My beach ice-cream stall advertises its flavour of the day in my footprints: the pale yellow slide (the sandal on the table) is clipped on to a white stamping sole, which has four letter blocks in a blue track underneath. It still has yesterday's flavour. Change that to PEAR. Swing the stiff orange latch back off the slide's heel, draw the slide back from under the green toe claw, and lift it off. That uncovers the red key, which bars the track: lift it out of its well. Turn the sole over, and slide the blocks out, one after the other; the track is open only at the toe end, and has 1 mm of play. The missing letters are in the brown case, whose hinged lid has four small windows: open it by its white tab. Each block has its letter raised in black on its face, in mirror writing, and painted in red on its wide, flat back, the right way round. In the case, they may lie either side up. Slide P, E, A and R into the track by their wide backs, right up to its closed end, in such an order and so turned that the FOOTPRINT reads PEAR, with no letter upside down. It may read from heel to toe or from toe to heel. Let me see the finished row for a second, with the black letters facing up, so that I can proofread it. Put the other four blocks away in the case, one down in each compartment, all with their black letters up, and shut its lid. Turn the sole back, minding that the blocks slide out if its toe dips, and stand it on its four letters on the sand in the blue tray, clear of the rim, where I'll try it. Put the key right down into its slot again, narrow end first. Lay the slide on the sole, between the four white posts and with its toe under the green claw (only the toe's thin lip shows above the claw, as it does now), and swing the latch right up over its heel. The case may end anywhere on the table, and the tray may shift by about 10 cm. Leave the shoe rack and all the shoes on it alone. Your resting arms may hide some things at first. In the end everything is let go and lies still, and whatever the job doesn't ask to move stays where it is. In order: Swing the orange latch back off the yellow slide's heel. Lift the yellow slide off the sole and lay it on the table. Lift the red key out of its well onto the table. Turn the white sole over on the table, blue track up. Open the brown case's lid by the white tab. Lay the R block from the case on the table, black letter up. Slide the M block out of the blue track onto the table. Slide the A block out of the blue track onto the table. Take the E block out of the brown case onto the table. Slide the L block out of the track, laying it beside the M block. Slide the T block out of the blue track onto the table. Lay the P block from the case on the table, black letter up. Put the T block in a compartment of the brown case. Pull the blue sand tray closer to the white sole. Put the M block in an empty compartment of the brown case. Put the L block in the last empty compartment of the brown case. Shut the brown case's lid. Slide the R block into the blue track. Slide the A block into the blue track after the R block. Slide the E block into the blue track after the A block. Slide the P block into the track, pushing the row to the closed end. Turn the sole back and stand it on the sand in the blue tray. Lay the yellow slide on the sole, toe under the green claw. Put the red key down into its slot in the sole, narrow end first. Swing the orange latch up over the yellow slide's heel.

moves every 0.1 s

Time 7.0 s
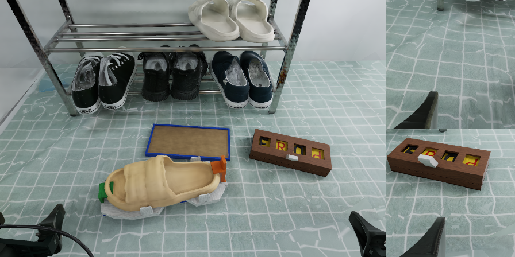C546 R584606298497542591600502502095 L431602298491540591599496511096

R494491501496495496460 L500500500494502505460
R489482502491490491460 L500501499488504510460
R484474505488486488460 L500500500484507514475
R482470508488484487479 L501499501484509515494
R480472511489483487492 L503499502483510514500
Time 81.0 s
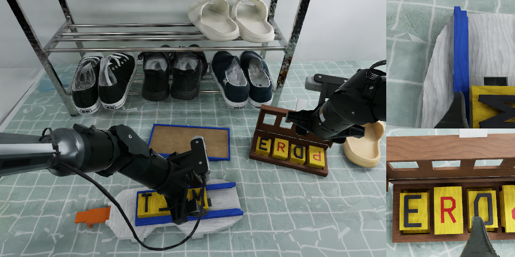C546 R570606347516587546594500467044 L505620314557582506510500400062

R496516500
R497515500
R497514500
R497513499
R497513499
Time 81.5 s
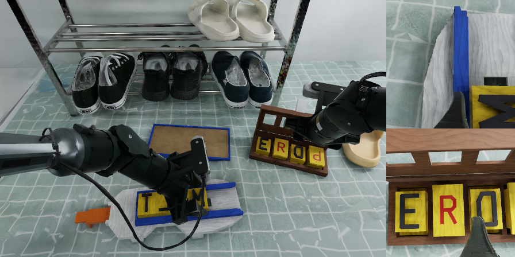C546 R570611347516587546594500467044 L505620314557582506510500400062

R496513499
R496510499
R496507499
R497505499
R497505499
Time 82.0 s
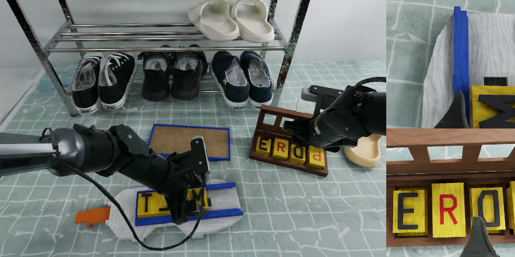C546 R570613347516587546594500467044 L505620314557582506510500400062

R497505499
R497504499
R498502499
hold
hold
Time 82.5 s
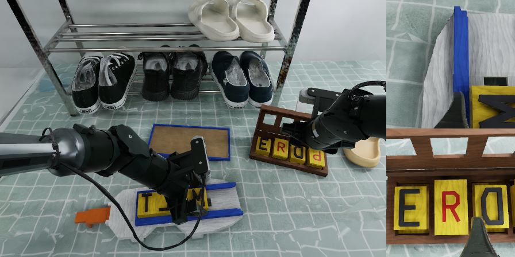C546 R569614347516587547595500468044 L505620314557582506510500400062

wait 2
R492503504498499501500
R485506506497499501500
R481506508496499502500
R483504507496500501500
R487503505496500501500
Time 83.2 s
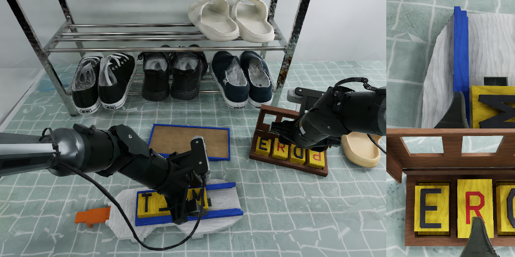C546 R563616350513589544595501469044 L505620314557582506510500400062

R493501502497501500500
R494501501
R494501501497501500500
R493501502
R493501503497501501500
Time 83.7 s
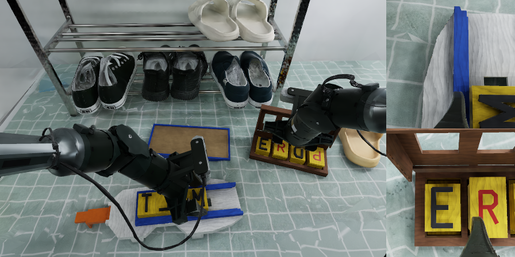C546 R560618350513590542595500469044 L505620314557582506510500400062

R492501502
R494501501
R497500500
hold
R500498500
